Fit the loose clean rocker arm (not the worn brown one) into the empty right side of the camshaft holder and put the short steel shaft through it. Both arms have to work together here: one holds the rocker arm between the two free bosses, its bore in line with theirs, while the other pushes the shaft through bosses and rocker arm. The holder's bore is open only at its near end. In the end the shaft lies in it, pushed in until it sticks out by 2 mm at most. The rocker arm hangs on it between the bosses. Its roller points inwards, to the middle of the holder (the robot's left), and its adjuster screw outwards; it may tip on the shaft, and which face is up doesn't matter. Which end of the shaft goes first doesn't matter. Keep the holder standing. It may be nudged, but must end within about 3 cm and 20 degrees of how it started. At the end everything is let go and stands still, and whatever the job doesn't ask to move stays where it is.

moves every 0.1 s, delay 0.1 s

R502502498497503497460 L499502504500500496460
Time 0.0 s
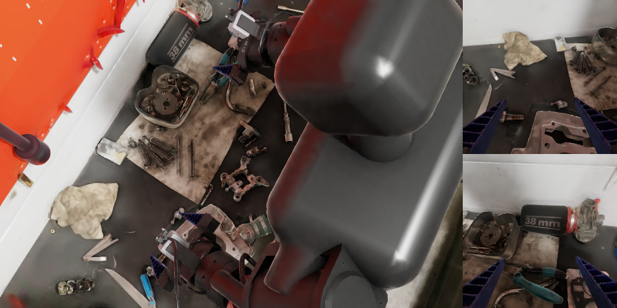C577 R496760375422558525532502595104e607717331 L467760268434558548558499581104e563700202

R505504496493506494460 L498504509499501492460
R506504493487510490460e481510507 L493504517499502487470
R510506492484514486460e472514515 L492506522498502482489
R508505490484514485466 L490505525498502481500e435539505
R507506489483514485483 L490505525498502481500e428534508
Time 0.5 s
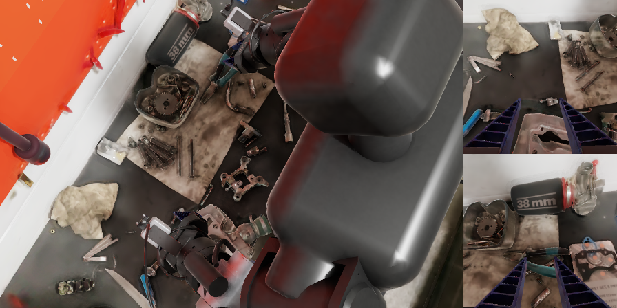C577 R502765370443579522553514584028e597722333 L466765277455576547557484580059e547711205

R508506491483515485500e461510522 L491507521495503482500
R509507491483515485500e466506529 L492508518494502482500
R510507492483514485500 L496510511490502484500
R510508492483515485500 L500512504486502485500
R510508491482515484500e497479591 L505512501485503486500e447499518
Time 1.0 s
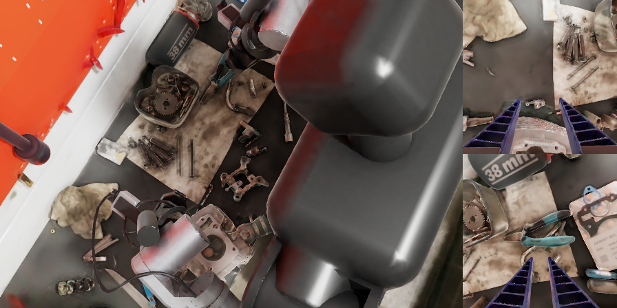C577 R506768363470595504578522558024e579724346 L465771283485593534553478582059e515721215

R517510494483514481500e494475579 L505512499484503487500e449494515
R515509495484514482500 L505513496483503488500
R513509492483514483500 L506514497483503488500
R511511492484514484500e488490518 L507516497483502490500e457485517
R511512494486513485500 L505517495483502492500e459482516
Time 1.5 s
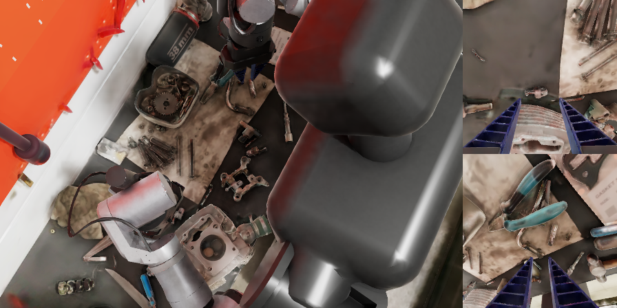C577 R513773358499597475595508529024e574717370 L469778282509599505553491585059e494719226

R508515495489510489500 L504515495487502494500
R505517496492508493500 L502513497491501497500
R502510497496504497500e501494509 L502507498495500498500
R500502499e502493511 Le492495500
R501501502 Le493495498
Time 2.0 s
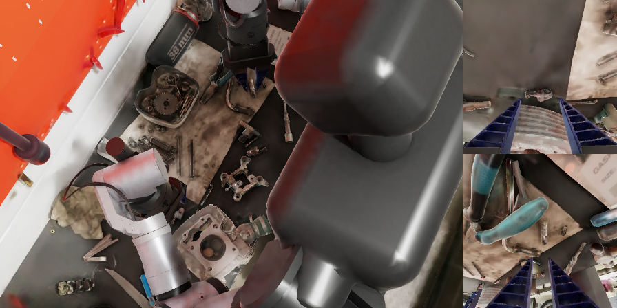C577 R516778356506593463598500518024e572715373 L470783281515598491554499584059e485715231

hold
hold
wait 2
R501502500500500500494 L499503500500499500500
R502505500500500500494 L499505499500497500500
R504509500500499500500e504493510 L500507499
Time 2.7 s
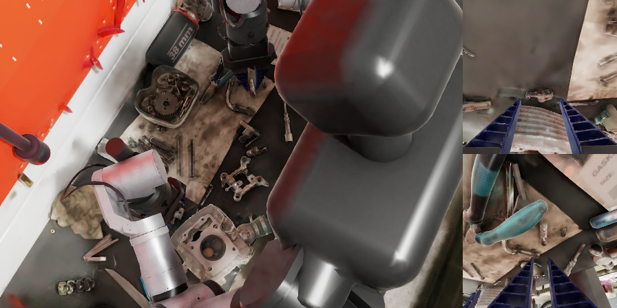C577 R516779356506593463598500518019e572714375 L470784281515598491552500585059e483714230

R505512499e505491513 L501509499e489491494
R505513501 L501508499e485488493
R502512499 L498505497
R501509500 L501503500
R501507498e498494508 L500502500
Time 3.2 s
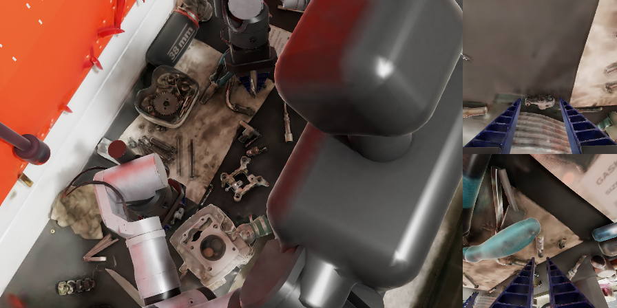C577 R517785357507593464598500519019e573712377 L470787281515598491552500586059e480712229

R500504499e499493509 Le491492497
R501501502 Le491492497
L499500498499501501474
L501501499500500500474
L501501499500500500487
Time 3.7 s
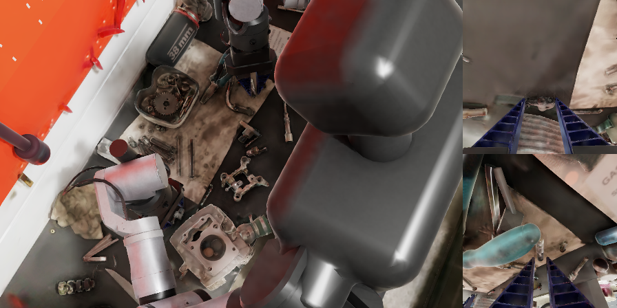C577 R517786356507593463598500519019e573711379 L470787281515598491552500586043e478710229

L501500500500500500491
L501500500500500500491
L500500500500500500491
hold
hold
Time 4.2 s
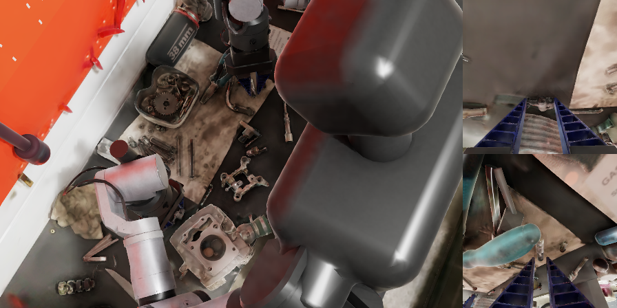C577 R517786356507593463598500519019e573711379 L470787281515599491552500586043e478710229

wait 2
R500502500 L501491504500496500490
R501504500 L502481509500493500490
R500504500 L508477527501484500490
R500504499e498496505 L517479541501475500490e493497521
R500503499e498494507 L521486547501474501490e494497525
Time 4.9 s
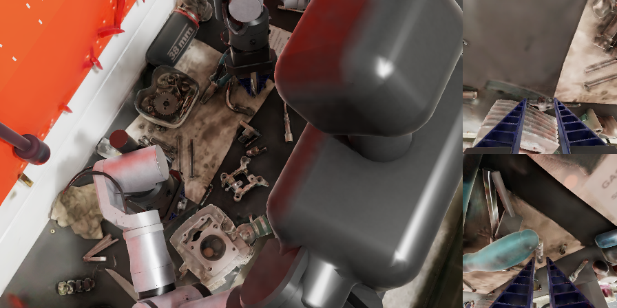C577 R517787356507593463598500519019e573711379 L473780288517598494533500594043e478710233

R501501501 L520492546500475501490
R500500500500499500482 L524499549500474500490
R500500500500499500482 L523504550500473500490
R500501500500500500492 L521510547501476500490e507502529
R500501500500500500492 L519515542500478500490e504498526
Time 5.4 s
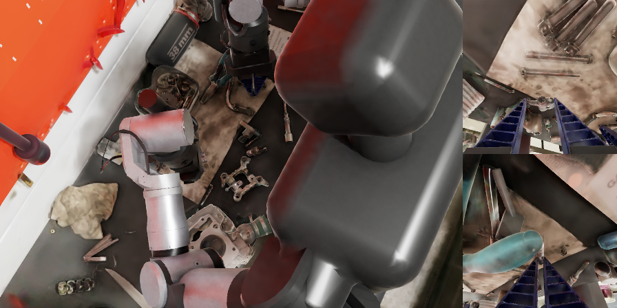C577 R517787356507593463598500520009e573709381 L487780316518598504478500598043e482713248

R500500500500500500492e499495505 L512516528499486501490
Re499495506 L509515518500492500490
L502511508500496500490
L501507502e493495501
L499505499e490493499
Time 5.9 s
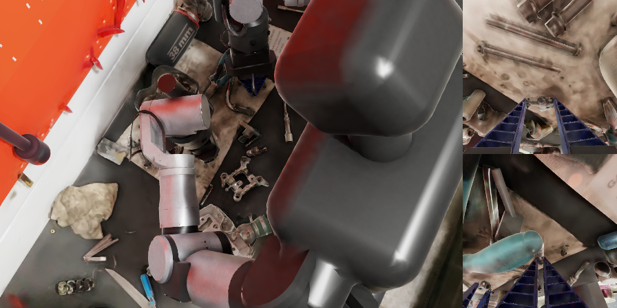C577 R517788356507593463598500520009e573709382 L491786325517598507464500593043e484713255

L497503499
hold
hold
hold
hold
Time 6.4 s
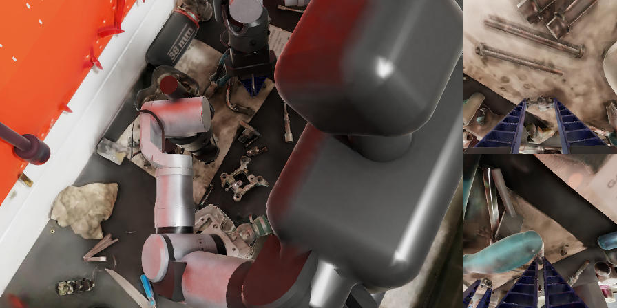C577 R517788356507593463598500520009e573708382 L491787324516598506464500593043e482712255

R501491498 L499500501500500500515
R501482496500499500492 L499500501500500500516
R503474483499495500492 L499498500500500500510
R505470472500491500492 L500497500
R506476461500488501492 L500489498e490493495
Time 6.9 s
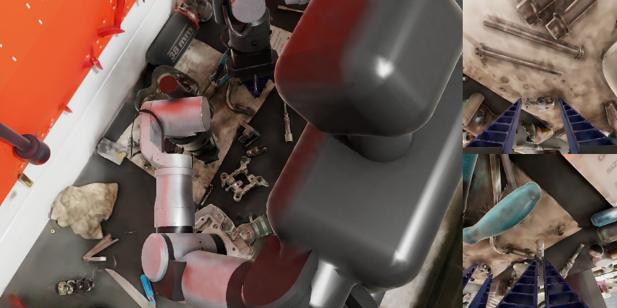C577 R519778350510593464597499525009e573707383 L491787325516598506464500593057e481711253

R508483456500487501492e489497503 L499481495501501499500e486491491
R509486452499486500492e484497502 L499472484506505497500
R509488455500486501492 L502465473508508495500
R507492452500488501492 L503469463510510493460
R506494451499490500492e476505490 L504473461513511491460
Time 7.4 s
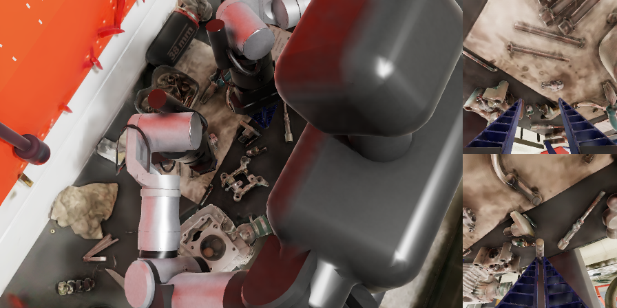C577 R523772329517593467590500544009e567708382 L491774316523596513472494596050e476708242

R505498451499492500492e474503489 L504478457513511490460
R505501452500492501492 L505479458514512490478
R505502451499492500492 L508486459515512490494
R504502451499493500492 L511491461515513489500
R502505456500494500492e472503478 L512496464513512489500
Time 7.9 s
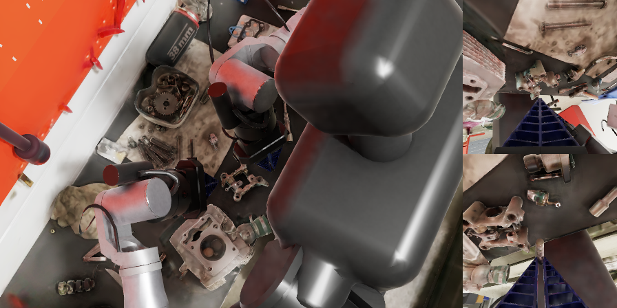C577 R526772301521593469582500557009e554712371 L496763293549582530495468595000e478703212

R501507459500494500492e470499479 L509499468512510490500
R498508471501495500492 L507500476509507493500
R497507478500496500492 L505501482506505495500
R497504490 L503500490503503497500
R499501497e495497501 L500501496
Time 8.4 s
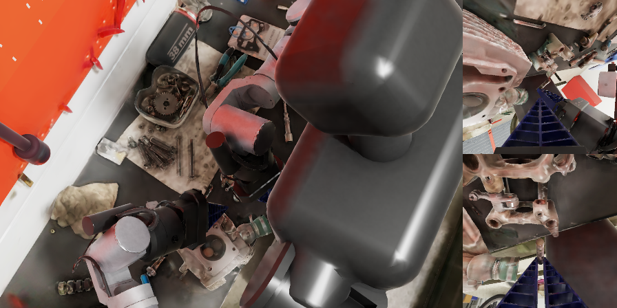C577 R525775287524593471578500563009e544713362 L500762282562570535503454589000e483702203

Re496497503
hold
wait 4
R500501500
R499503501500501500492
R499507502500502500492
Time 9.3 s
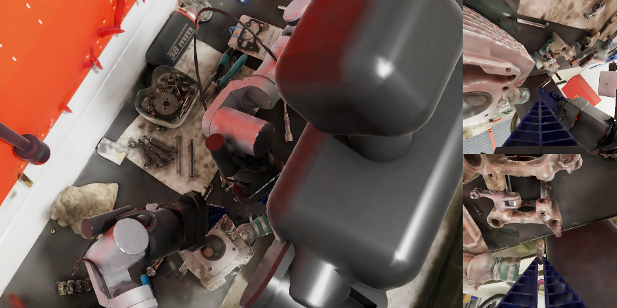C577 R525776287524593471578500563009e543713362 L500762282562570535502454589000e483701203

R499509503
R500508503500501500492e499497506
R500506503e498496506
R499506504
R499506502
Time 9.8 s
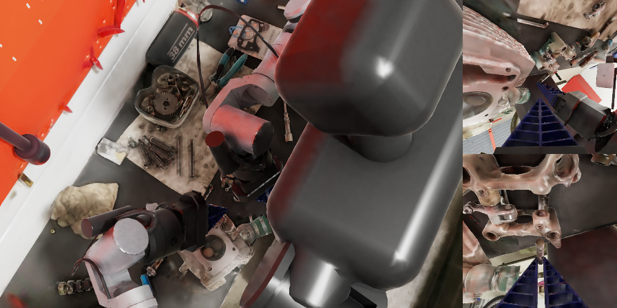C577 R524779288523593470579500561009e544712364 L500762282562570535502454589000e483702203

R500504502
R500502502
R498501503
R499501502
hold
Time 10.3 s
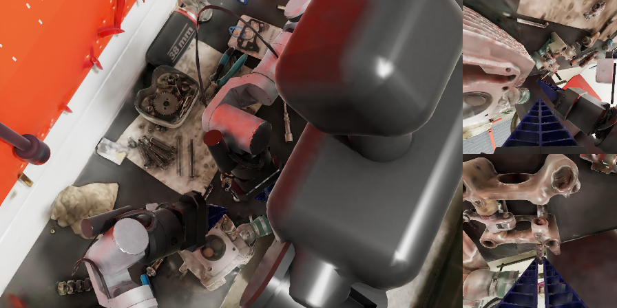C577 R524781289523593470579500561009e544712364 L500762282562570535502454589000e483702203

hold
hold
R498500502
R497500504
R497500504
R497499502
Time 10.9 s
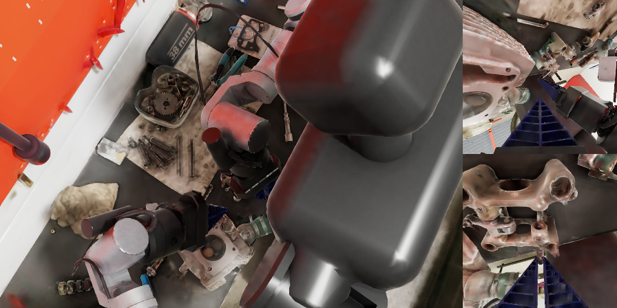C577 R523781290523593470579500561009e544712365 L500762282562570535502454589000e483702203

R497499502
R497499502
R498500503
R498500503
R498500502
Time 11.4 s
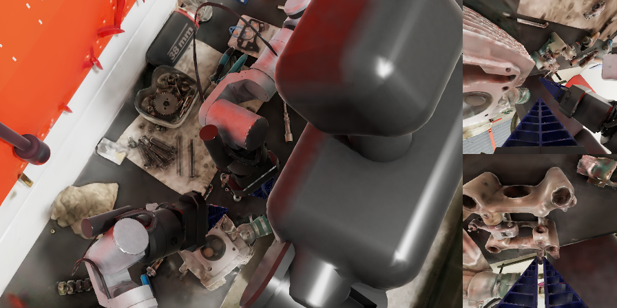C577 R522780292523593470579500561009e544711365 L500762282562570535502454589000e483702203

hold
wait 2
R499499501
R498499503
R497499504
R496500505
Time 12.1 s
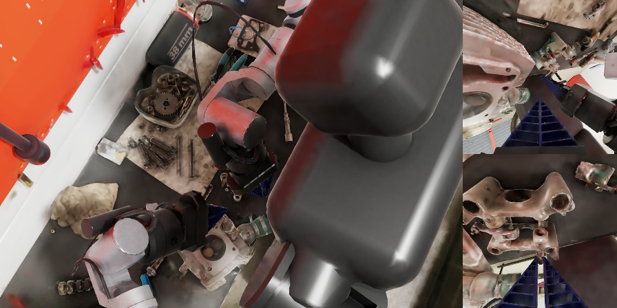C577 R521780292523593470579500561009e543711366 L500762282562570535502454589000e483702203

R497500503500501500514
R499500501501501500505
hold
hold
hold
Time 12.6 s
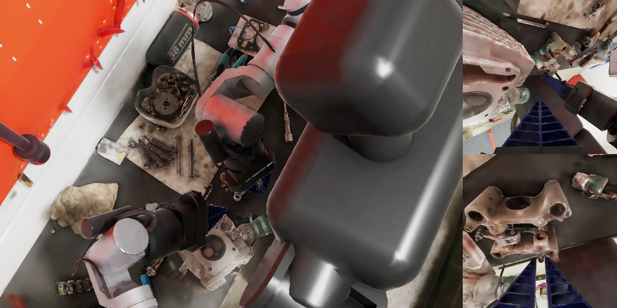C577 R521780294522593470580500560014e543711366 L500762282562570535502454589000e483702203

hold
hold
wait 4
R500497499
R500495498
R497488500501500501500
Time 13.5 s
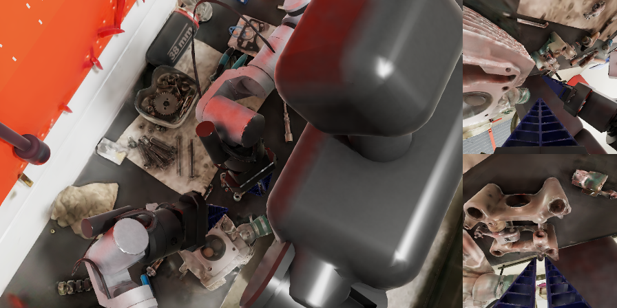C577 R521779293523593471580500561014e542710366 L500762282562570535502454589000e483702203

R495481503503501502500
R481479515510503506500
R470481528516505509500
R466489531518505512509
R467498531519505513509e474477501
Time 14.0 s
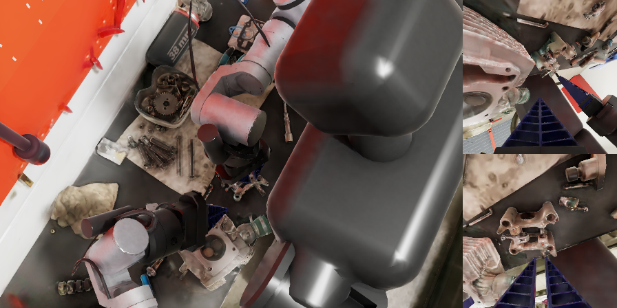C577 R512772301512598487583497555016e536706366 L500762282562570535502454589000e483702203

R471504530520505512506e473476498
R469506533521505512500
R474511528519504511500
R477514525517504511500
R485514519513503508500e486490489
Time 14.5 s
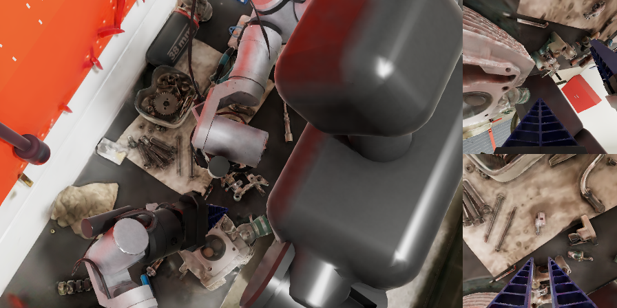C577 R495775318488596526589499545023e526698363 L500762282562570535502454589000e483702203

R489511513509502505500e486487491
R493505508505500503500
R498502502
hold
hold
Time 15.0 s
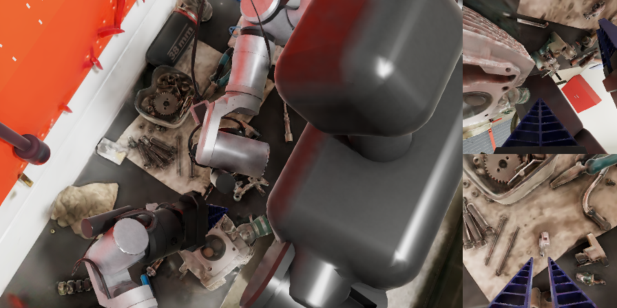C577 R493778321484593534590500543023e522696360 L500762282562570535502454589000e483702203

hold
R500503500
R501505500
R503510501500498500500
R503514502e497496500
R503514502e496495499
R499512504
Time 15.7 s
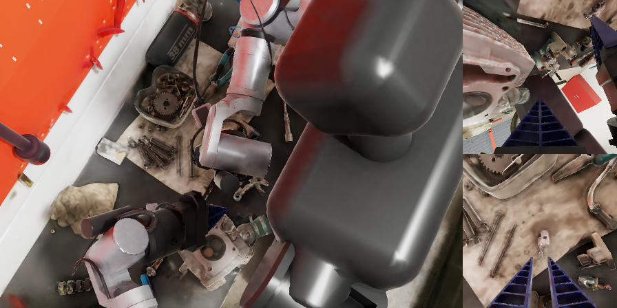C577 R493783322483593533589501545023e522696360 L500762282562570535502454589000e483702203

R500510501
R501507500
R501504500
hold
hold
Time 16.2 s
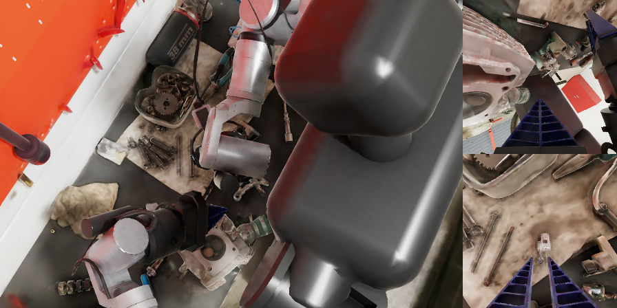C577 R493786322483593533589501545023e522696359 L500762282562570535502454589000e483702203

hold
R501503500500499499500
R501505501
R501503500
hold
R500500499500500500477
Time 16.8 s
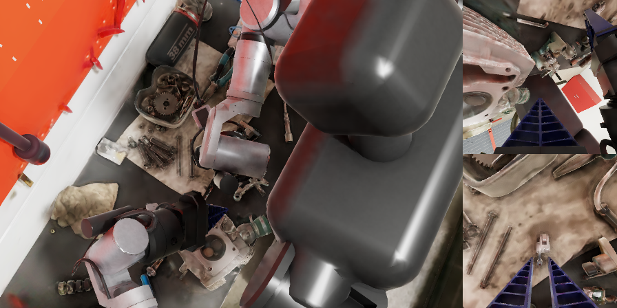C577 R493787322483593533589500546023e522696359 L500762282562570535502454589000e483702203

R500500500500500500477
R500500500500500500491
R500500500500500500495
R500500500500500500495
R500500500500500500495
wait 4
R501490499498495500495
R501480499497491499495
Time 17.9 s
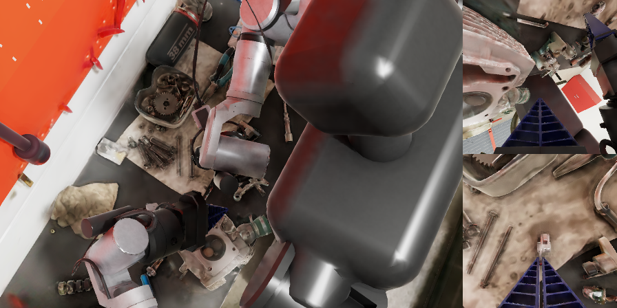C577 R494786322482593532587500549006e523695361 L500762282562570535502454589000e483702203

R501475499494484500495
R503474497491478501495
R506479497491476501495
R506484495491476501495
R507487496492476502495
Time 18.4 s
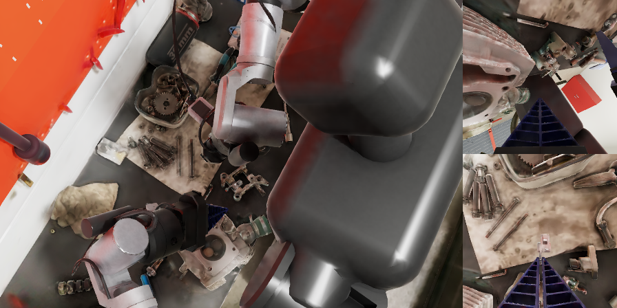C577 R496775320474596509562509578006e526686375 L500762282562570535502454589000e483702203

R508488497493475503495e518488528
R510492497495475506495e521494524
R511496496496477508495
R515499495497477508495 L505501500501503504500
R514500496497477510495 L510503500501506508500
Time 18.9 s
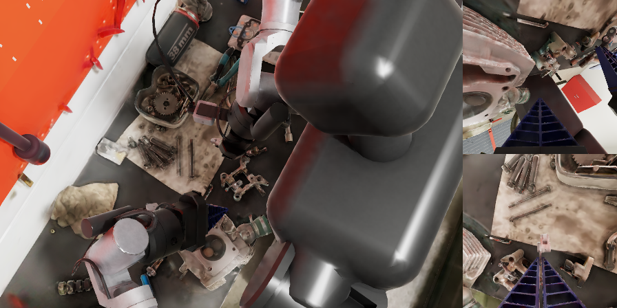C577 R499772318464593489523521595006e534682387 L500763282562571534504454589000e483702203

R515500496498477510495 L520506500502510513500
R517501496499478510495e531505516 L527508501503513518500
R517501494500479512495e537513514 L532508501504515519500
R519502494501481514495 L532507502504515518500
R520502493502481515495 L531511505505515518500
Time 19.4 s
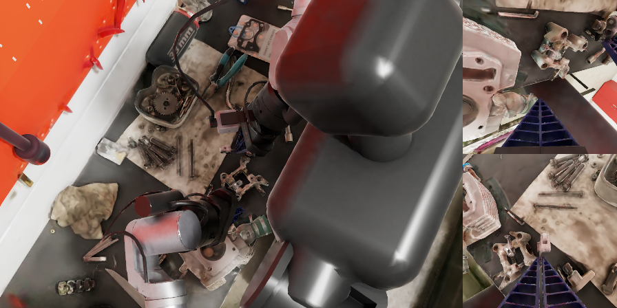C577 R506771315450581468472520594006e551684394 L511768282541587526539458582000e487704202

R522504494503481515495 L531514507506515518500
R519507490504483515495e544520501 L530521511507514515500
R518511488504485513495e545524496 L527526514508513512500
R511512486502491510495 L520523511505509508500
R505514487502494508495 L514518507502505504500
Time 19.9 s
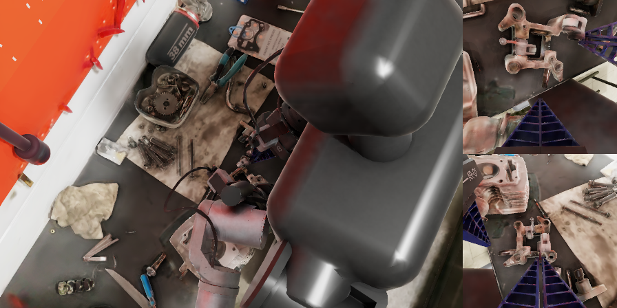C577 R514775309442569457442502582006e567692395 L523779288522593529567464565000e493711205

R502508491501496504495 L506509505501502502500
R502503498e507504498 L503503500e507503499
R500500500e506501499 Le505501498
hold
hold
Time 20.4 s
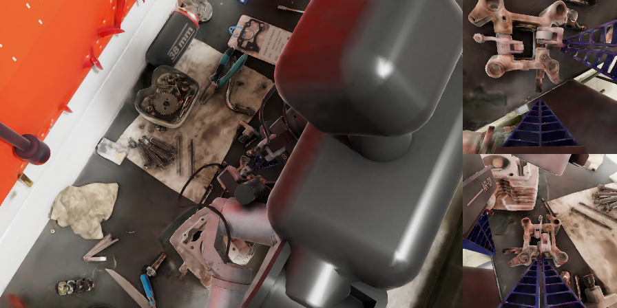C577 R515777306441567455439500579006e571696393 L525781289522593530569464563000e496713207

hold
hold
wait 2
R499501500 L498500501501500500500
R499503499500498500495 L495499502502501500500
R499503499 L497499501
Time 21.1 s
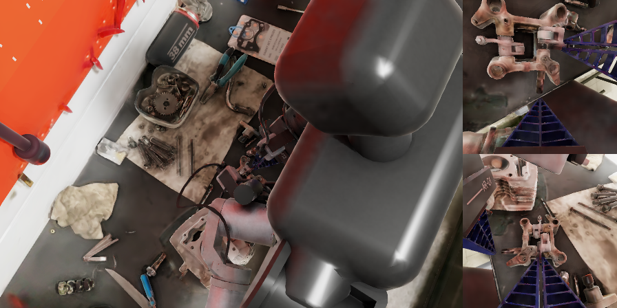C577 R515777307441567455439500579006e571696393 L524781290521593530569464563000e496713206

R500503500e509503498 L497500502501500501500
R501504499e512505497 L498500503502500501500
R500503501
hold
hold
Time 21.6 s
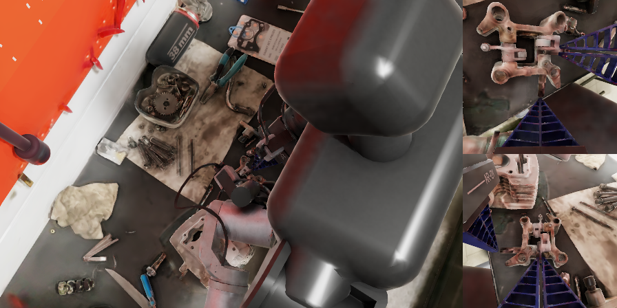C577 R515778306442567454438500578006e573697392 L523781290521592532569463562000e496712206

hold
R500503500
R500505500
R500503499
hold
hold
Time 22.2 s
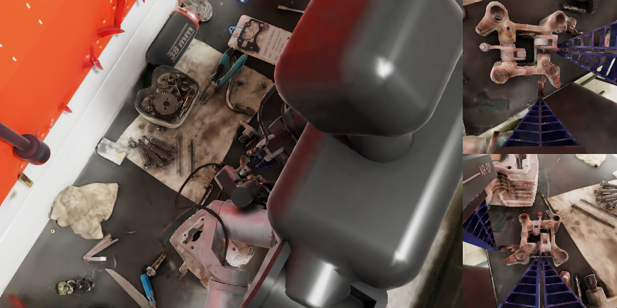C577 R515780307442567454438500578006e573697392 L523781290521592532569463562000e496712206

hold
hold
hold
hold
R500501500
R500502500
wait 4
R499502499
R499504500
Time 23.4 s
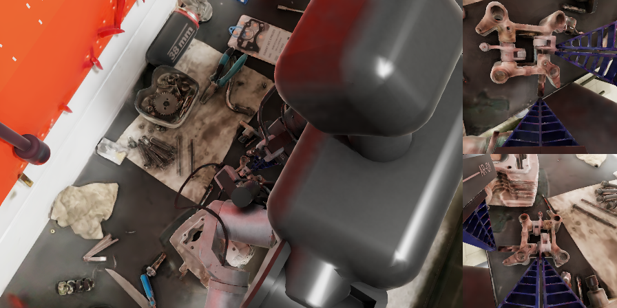C577 R515780306442567454438500578006e573698392 L523781290521592532569463562000e496712206

R500505500
R500505500 L500500501
R500505500 L499500502501500500500
R500505501 L499500502
R500503500 L498501501501499500500
